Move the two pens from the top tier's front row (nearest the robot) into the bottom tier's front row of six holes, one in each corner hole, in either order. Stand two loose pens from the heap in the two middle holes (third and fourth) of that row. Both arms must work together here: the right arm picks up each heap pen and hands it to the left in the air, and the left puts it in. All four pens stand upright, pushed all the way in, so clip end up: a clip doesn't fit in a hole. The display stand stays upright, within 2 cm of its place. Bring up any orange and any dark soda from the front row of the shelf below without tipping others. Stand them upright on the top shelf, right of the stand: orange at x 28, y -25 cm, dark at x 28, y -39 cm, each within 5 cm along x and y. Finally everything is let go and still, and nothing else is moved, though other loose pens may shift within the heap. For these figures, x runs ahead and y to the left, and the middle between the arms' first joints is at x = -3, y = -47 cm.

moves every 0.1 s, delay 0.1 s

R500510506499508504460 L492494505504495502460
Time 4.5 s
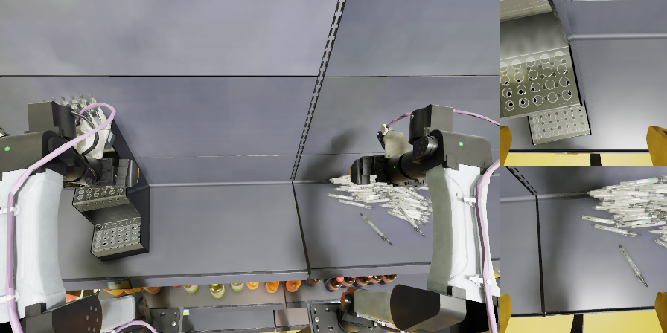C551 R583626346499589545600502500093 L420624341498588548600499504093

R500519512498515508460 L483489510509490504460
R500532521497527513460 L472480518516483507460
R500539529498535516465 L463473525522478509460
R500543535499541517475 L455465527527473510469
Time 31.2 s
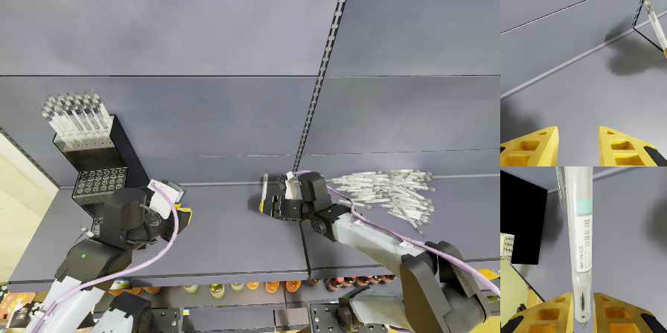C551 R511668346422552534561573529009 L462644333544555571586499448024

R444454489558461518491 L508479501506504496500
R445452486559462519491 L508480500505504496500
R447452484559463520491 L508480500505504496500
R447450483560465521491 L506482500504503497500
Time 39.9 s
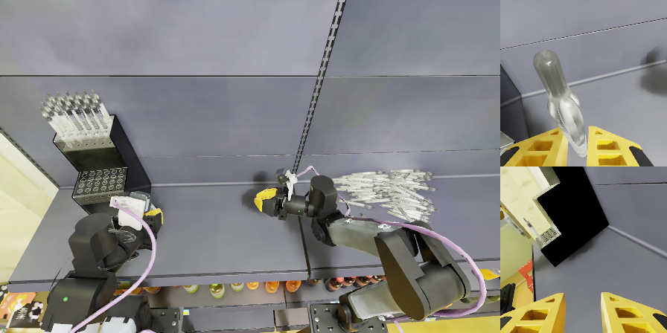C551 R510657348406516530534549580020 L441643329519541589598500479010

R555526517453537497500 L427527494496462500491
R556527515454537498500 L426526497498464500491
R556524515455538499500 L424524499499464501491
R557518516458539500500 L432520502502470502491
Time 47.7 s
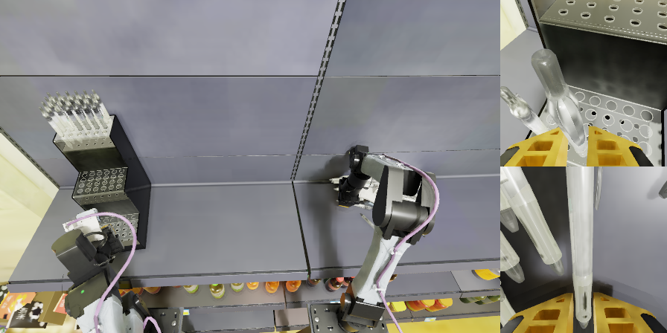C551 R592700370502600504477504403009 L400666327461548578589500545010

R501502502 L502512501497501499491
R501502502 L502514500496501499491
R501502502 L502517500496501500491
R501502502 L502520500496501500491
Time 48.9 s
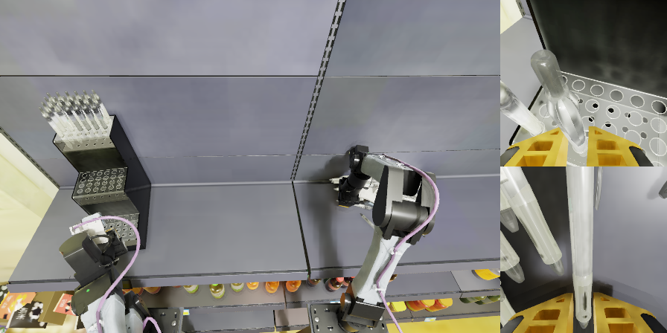C551 R592700370502600503477504403009 L400673327461550577589500546010

R501502502 L501514500
R500502502 L502513500
R501502502 L502511500
R501502502 L502509500
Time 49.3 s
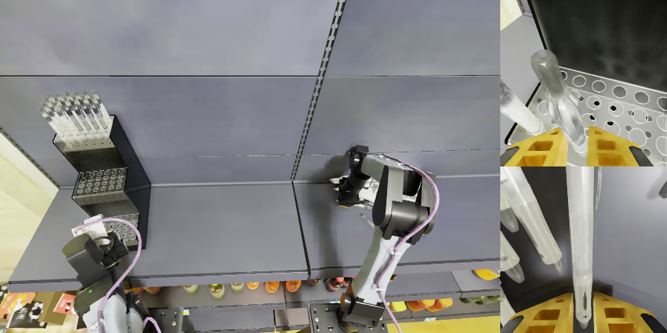C551 R592700370502600503477504403009 L400675327460550577589500546010

R501502502 L502508500
R501502502 L502507500
R501502502 L503507499
R501502502 L503507499
R500502502 L503507499
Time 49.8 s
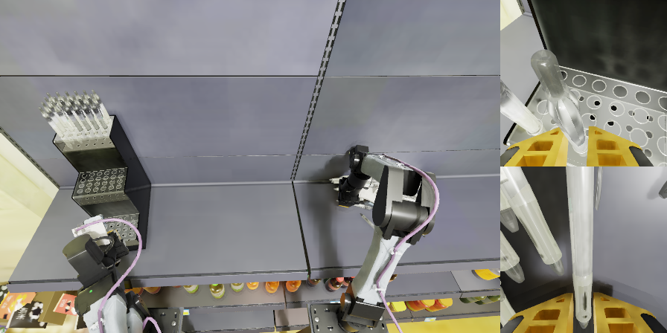C551 R592700370502600503477504403009 L400676327460549577589500546010

R500502502 L502507499
R501502502 L502507499
R501502502 L502507498
R500502502 L502506498
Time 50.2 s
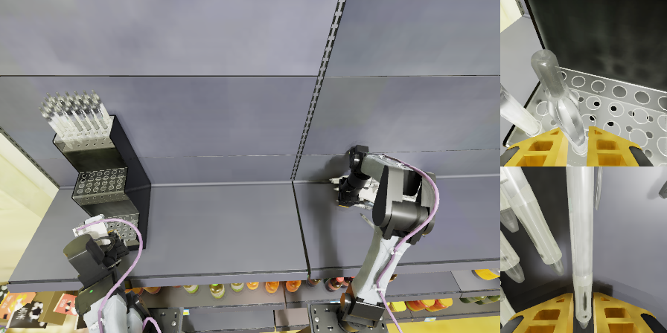C551 R592700370502600503477504403009 L400676327460549577589502545010

R497494502 L502506498498500498515
R494486502 L502506498498500498515
R488473504 L505502492496500497513
R482459506 L507491488496500498500
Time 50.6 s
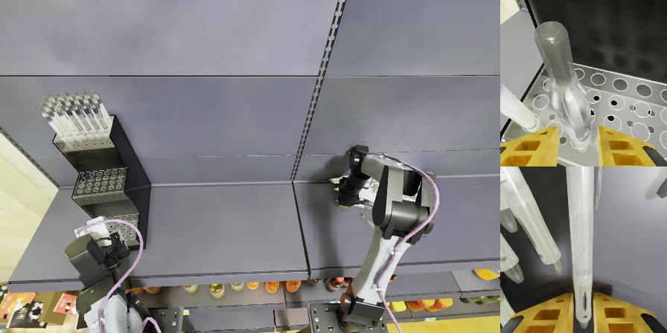C551 R592700370502600503476503403009 L400677327460551577589501545024

R469449503506492502491 L510478483496500498500
R456443497511485504491 L511466480496500498500
R446445486519474506491 L524451488499508499500
R440448480525466509491 L538442497502516500500
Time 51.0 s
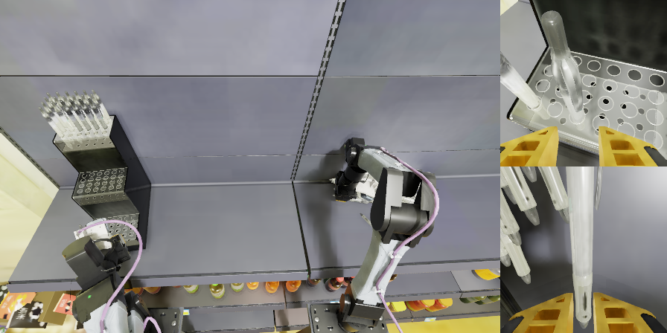C551 R585691370501600506482506402009 L403674323462556574589502545024

R438456481530459510491 L555442506503527499500
R438459491535456510491 L567445511504534498500
R437460497539454509491 L572450512504538498500
R436458499541453508491 L574453513504539497500
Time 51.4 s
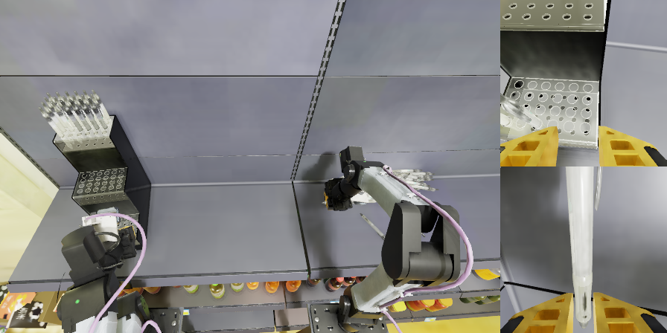C551 R569682358488597522513524404009 L419659325484556582598502518024

R436457501543453507491 L575456512504540496500
R437455501544452507491 L576455512506539496500
R436456501545452506491 L576454512507537495500
R436455501546452506491 L575452513509536494500
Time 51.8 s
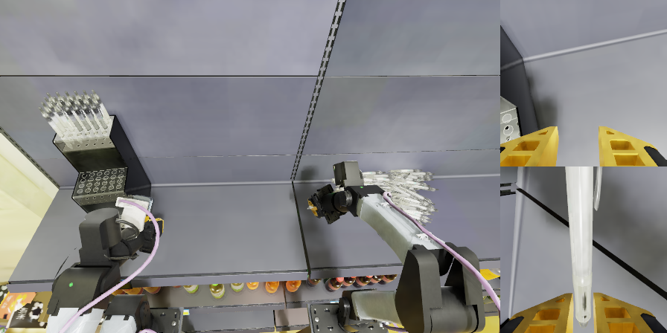C551 R554677352468586540546550427009 L443653329521559578597499475024

R435455501547453506491 L562451514511528493500
R435453500549454506491 L550451515513521492500
R435452500550454506491 L532454511514513492500
R434450499552454507491 L519457509513508493500
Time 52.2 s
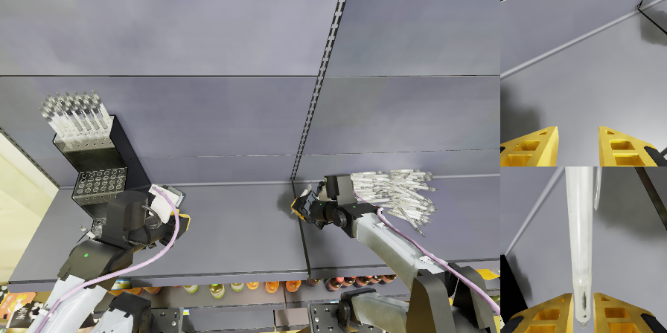C551 R538674349447572545566569468009 L461650331542562567586497449024

R434449500554455508491 L510460507513504493500
R434450498555456509491 L509462506512504493500
R434453497555457510491 L509464506511503493500
R434454495556458511491 L509464506511503493500
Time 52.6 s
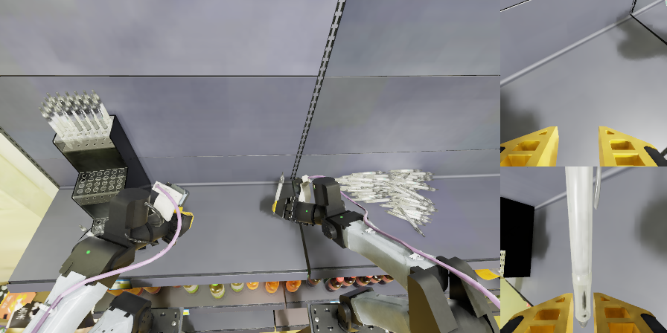C551 R521670347426553542565574520009 L462648332544560567585497447024

R435451493558459513491 L507468505510503494500
R436449491559460514491 L505479503507502496500
R437447488561461516491 L502492500503501498500
R437444488562462518491 L500498500
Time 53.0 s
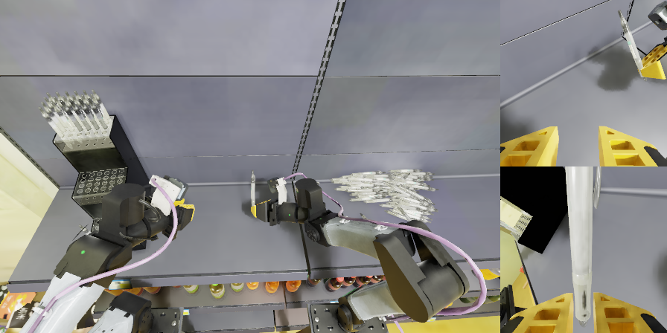C551 R504670345411536528545563564009 L464641333549552570583497444024

R435438489563463521491
R434436488563465523491
R437441486554471521491
R441448483544478518491
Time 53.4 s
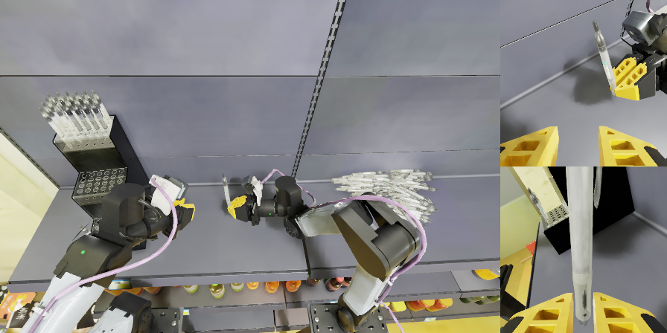C551 R485666345402517509514534593009 L465640333549551570583497444024

R450454484533485515491
R458460486524490512491
R473466491518494510491
R485469494515496509491
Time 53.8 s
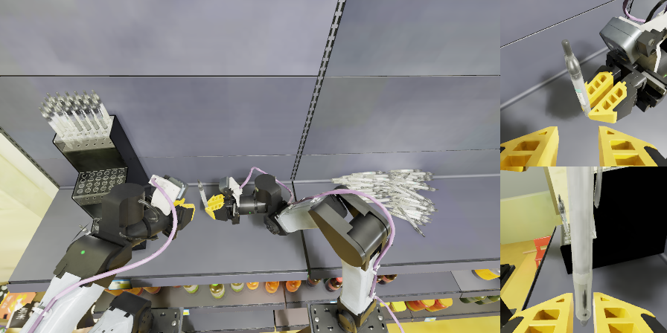C551 R471661341400509497498515599009 L465640333549551570583497444024

R492471497513498508491
R493472497513498508491
R494471497513498508491
R494471496512497508491
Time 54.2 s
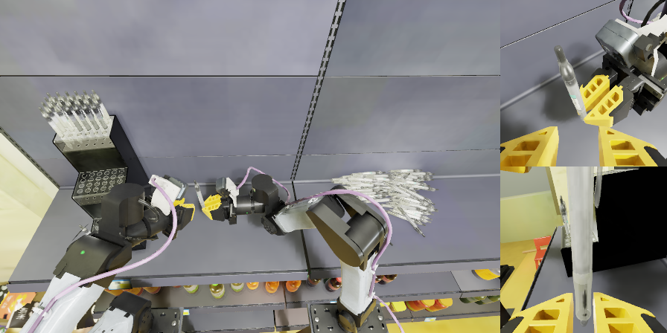C551 R469661341400508496497512599009 L465640333549551570583497444024

R494473496511498508491
R496477495509498507491
R498483496506498505491
R500488498504499503491
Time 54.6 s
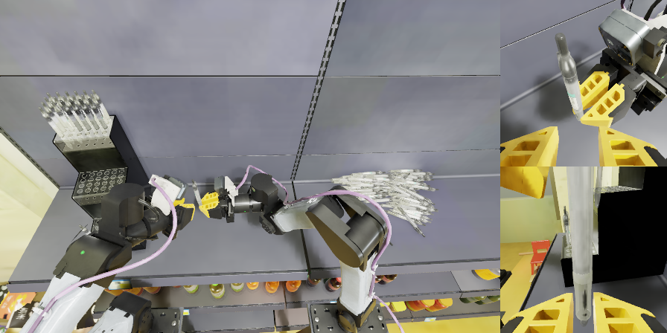C551 R468657340400503495495505600009 L465640333549551570583497444024

R501492499
R501494499
R501495499
R501496499
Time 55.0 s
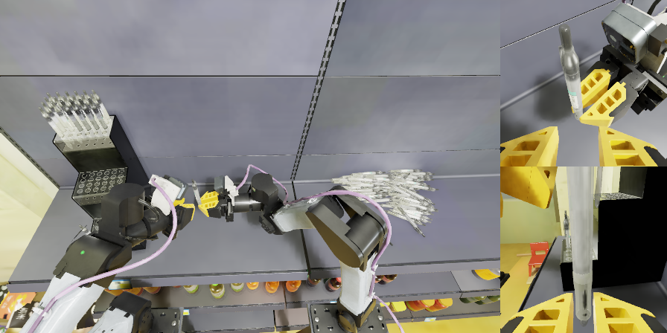C551 R467655340400502495495502600009 L465640333549551570583497444024

R501497499
hold
hold
R500503500
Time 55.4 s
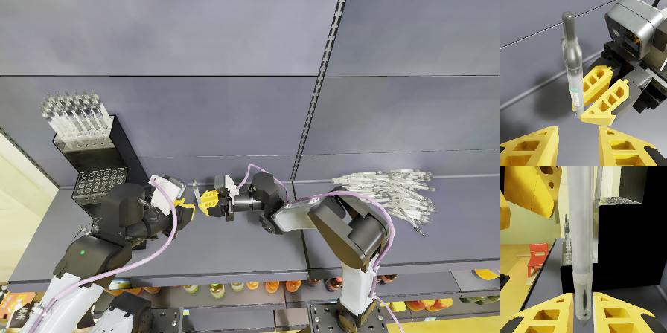C551 R467654340400501495495501600009 L465640333549551570583497444024

R500503500
R500503500
R500502500
R500503500
R500503500
R500502500
R500502500
R500502500 L504501507501499499500
R500502500 L507501513503499499500
R500502500 L507501513503499498500
R500502500 L509501516504499498500
R500502500 L509505517503499498500
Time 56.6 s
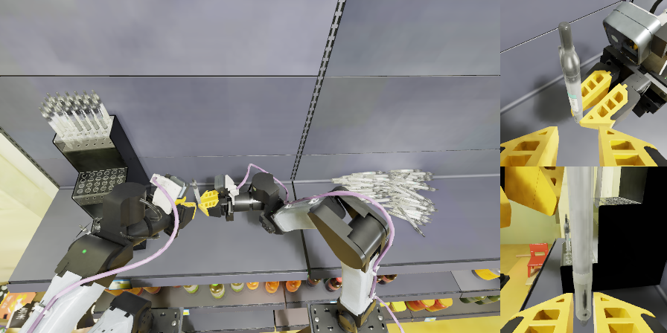C551 R467654340400501495495501600009 L466639335550550571583498444024

R500502500 L509506515
R500502500 L508509514
R500502500 L508510512
L508511511
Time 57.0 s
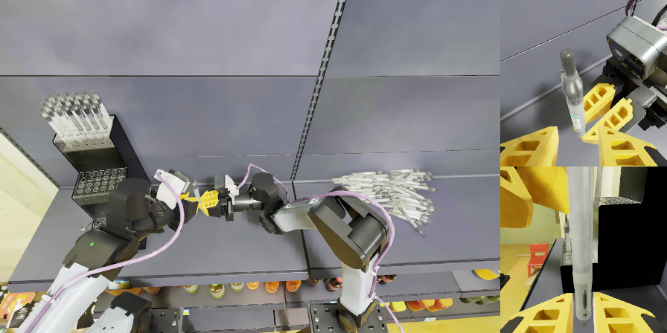C551 R467654340400501495495501600009 L467639338550548572583499444024

L508513511
L507513511
L507513510
L506512508
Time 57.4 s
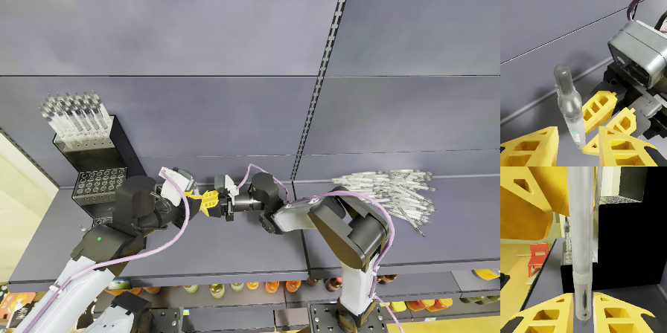C551 R467654340400501495495502600009 L469640341550548572583499444024

L504511506
L503509504
L503509503
L503510503
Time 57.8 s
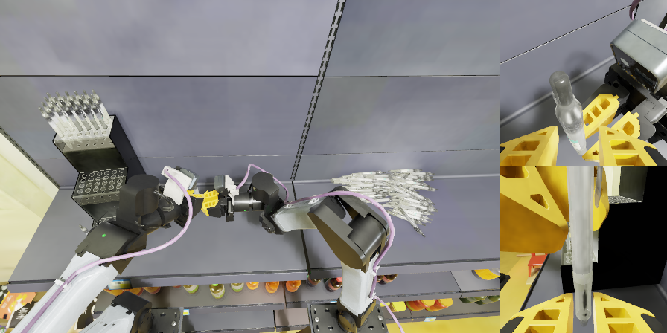C551 R467654340400501495495502600009 L470641342550548572583499444024

L503510503
L502509502
L501504502
hold
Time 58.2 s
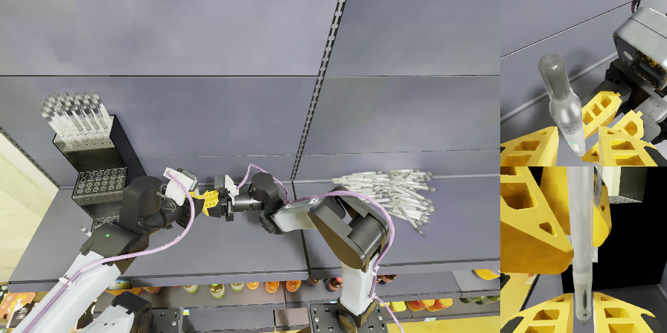C551 R467654340400501495495502600009 L470644342549549572583498444024

hold
hold
hold
hold
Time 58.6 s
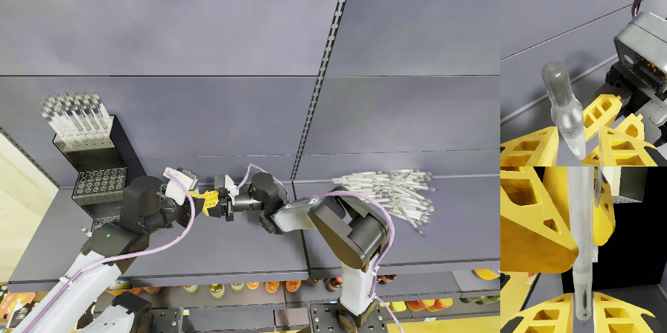C551 R467654340400501495495502600009 L470643342550548572583498444024

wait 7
L500501499499500500476
L500502500499500500476
L500502500499500500491
L500501500500500500492
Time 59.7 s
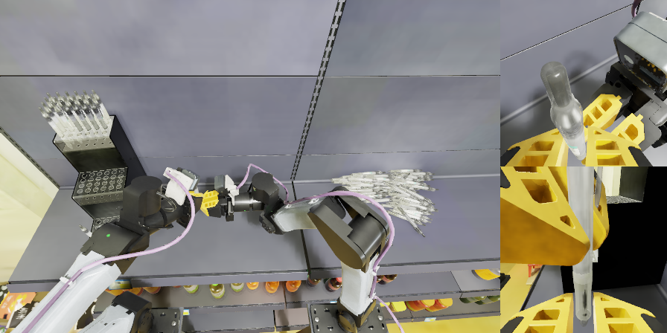C551 R467654340400501495495502600009 L470643342550548572583498444010

L500502500500500500492
hold
hold
hold
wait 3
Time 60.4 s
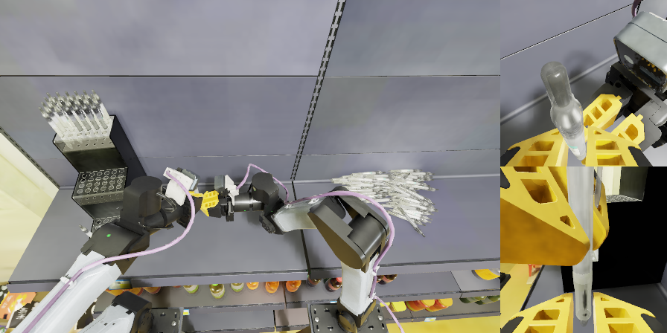C551 R467654340400502495495502600009 L470643343550548572583498444009

hold
R500499500500500501514
R500499500500500501511
R500499500500500501509
L500496500
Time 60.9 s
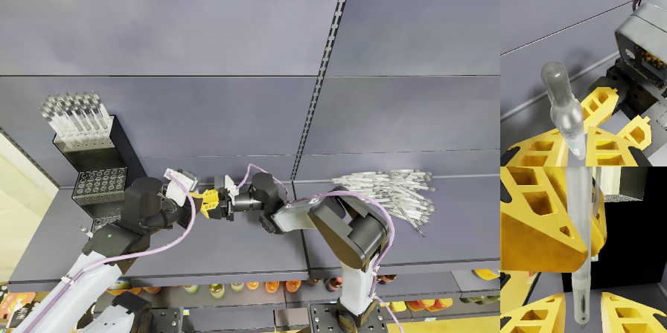C551 R468654340400502495495502600020 L470645342550549572583497445009

L500495500
L500495500
L500495500
L500495500
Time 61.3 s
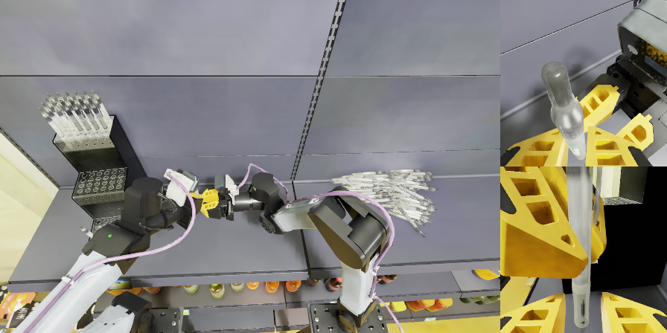C551 R468653340400501495495502600020 L470645342550549572583497445009

R513502501 L500495500
R525503501 L500495500
R544503500 L500495500
R560499502 L500495500
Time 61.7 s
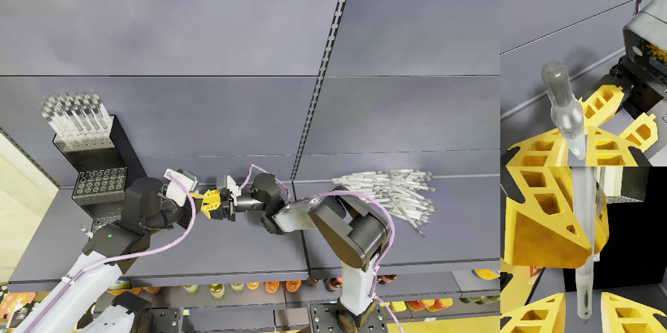C551 R470656340400501494494503600020 L470645342550549572583497445009

R558489500 L491496489500496500492
R548483496505498502500 L481496478500493500492
R528485491504496502500 L462500471500484500492
R514491490503496501500 L448511469497476500492
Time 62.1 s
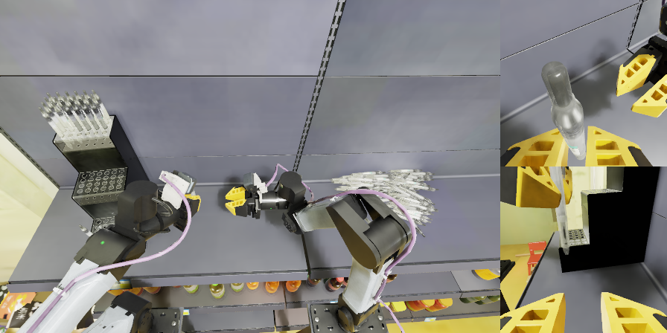C551 R487656344400502498498504600020 L467641339548545576585499447009

R506494491502497501500 L434529474493467500492
R505495493 L424540480489460500492
R505496494 L421543486489457500492
R505496495 L423541487490456499492
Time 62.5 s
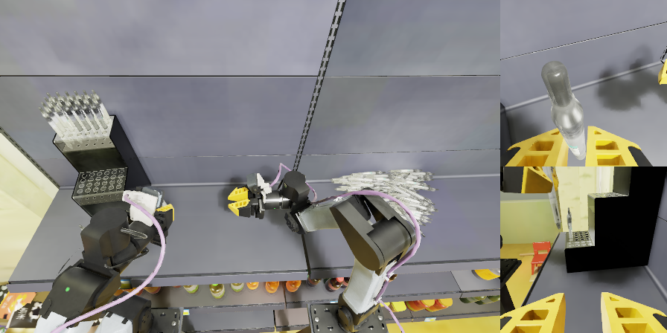C551 R488655342400501494494503600020 L449639331524539589596499474009

R504496496 L427538490493457498492
R503495499 L429535492494457498492
R502497500 L430533495496457498492
L431531497498457498492
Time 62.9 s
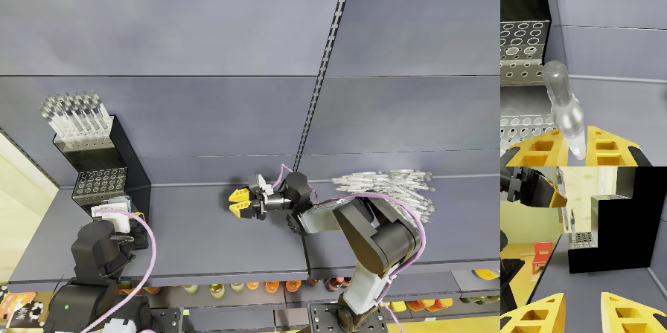C551 R489653341400500494494502600020 L427647328485543589599499517009

L439530499501461498492
L445528502503465499492
L463528503504476499492
L478527502505485499492
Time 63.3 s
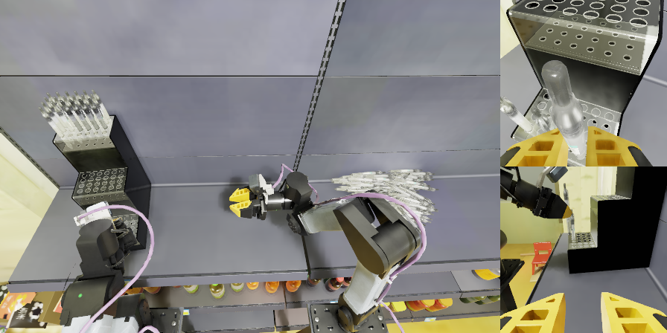C551 R489653341400500494494502600020 L410657327454546576586500551009

L489516502505492499492
L493508501505495499492
L493501501505495500492
L494502500504496500492
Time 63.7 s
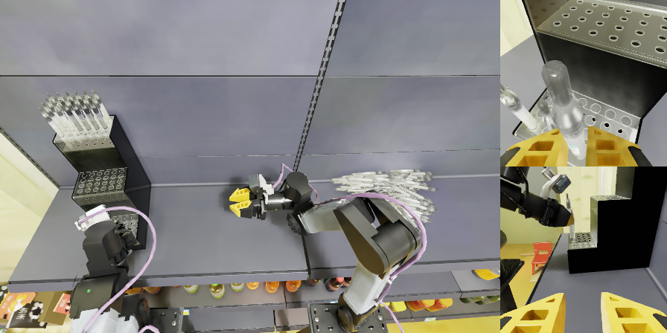C551 R489653341400500494494502600020 L407661327450545574582499557009

L495505499502496499492
L495507499501496499492
L496506499501497499492
L497504499
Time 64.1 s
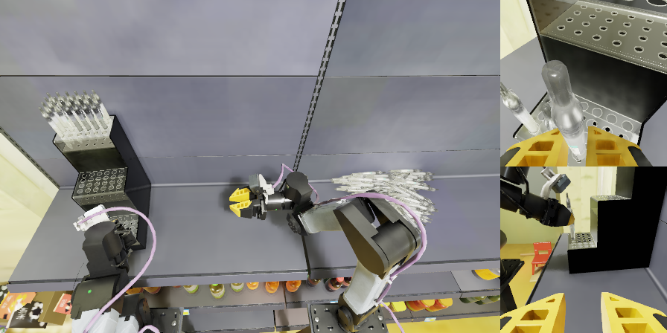C551 R489653341400500494494502600020 L406662327448543574581498558009

L498501500
hold
hold
hold
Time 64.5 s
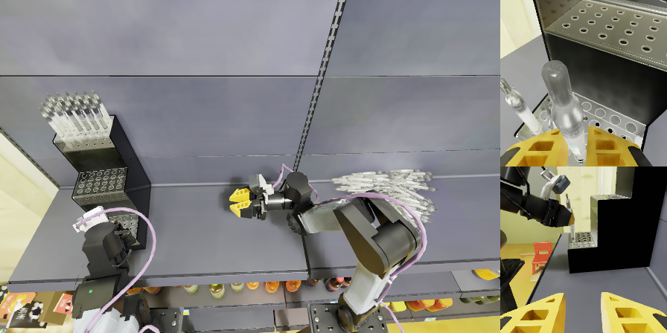C551 R489653341400500494494502600020 L405662327447543573580497560009

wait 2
L501504499500498497492
L501507499500496493492
L501509499500496492492
L501511499498497493492
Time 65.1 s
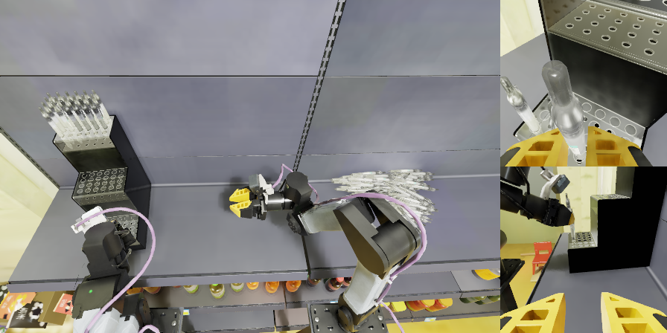C551 R489654341400501494494502600020 L405662327447543573579493561009

L502512500496499495492
L502514500494500497492
L502515500493500498492
L502515500493501499492
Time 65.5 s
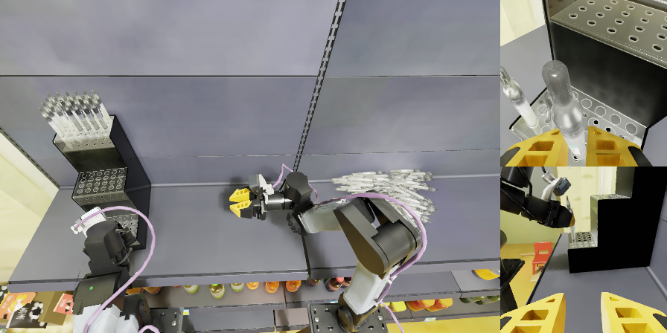C551 R489654341400501494494502600020 L405664327447546571577491563009

L503515501494501500492
L503514501495502500492
L503516501494502501492
L503519500493502501492
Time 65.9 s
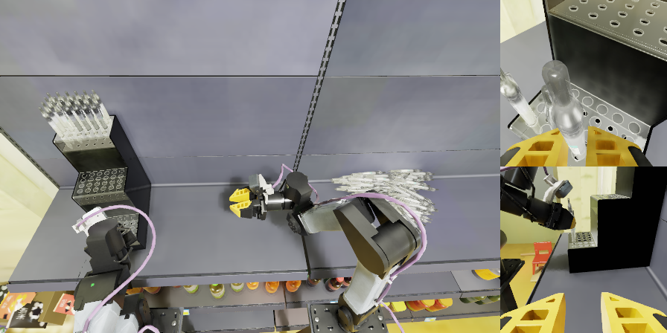C551 R489654341400501494494502600020 L404666328446547570576491564009

L503521500492502501492
L500500500500500500492
L500500500
hold
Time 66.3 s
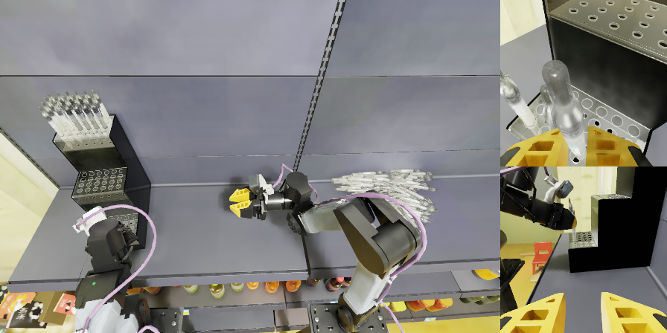C551 R489654341400501494494502600020 L404666329445545570576491564009

L502501501
L503494500499501503492
L504486500499500506492
L503486499499499506492
L501487499499499505492
L500489499
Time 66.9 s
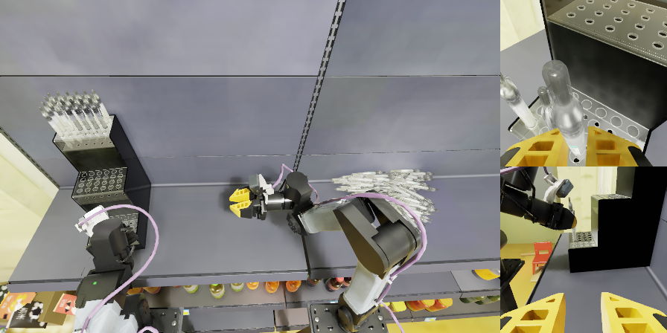C551 R489654341400501494494502600020 L405665329444544570576494565009

L500491499
L501492499
L502492500
L501494500
